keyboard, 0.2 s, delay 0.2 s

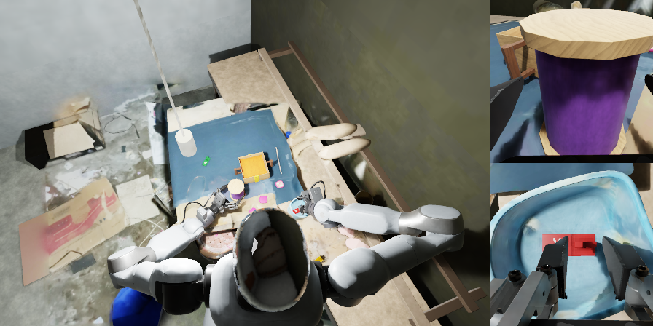R 257 1270 483, -12 91 41, 96 0 29, 30. L -59 1276 577, 69 11 72, 72 -2 -69, 98. Camera 1342, -1 87 50, 100 2 0

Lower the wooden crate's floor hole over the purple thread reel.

R> r1 w2 x1 L> a14 r6 s15
